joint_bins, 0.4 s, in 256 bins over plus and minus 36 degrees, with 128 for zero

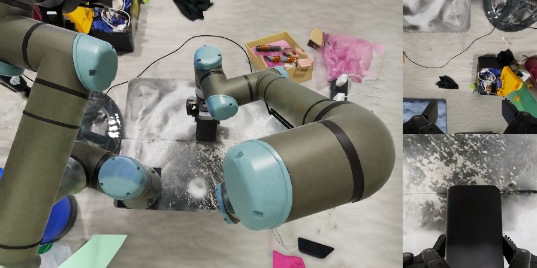R joints 108 -91 138 -127 -87 21, 244 5 28, -20 1 -98, 4 100 0, 75. L joints 72 -128 111 -104 -82 -15, 372 293 437, 51 0 -86, 0 100 0, 87. Camera -114 -3 981, 30 3 -95, 3 -100 -2

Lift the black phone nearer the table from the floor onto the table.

135 128 128 127 128 130 101 128 128 128 128 128 128 254
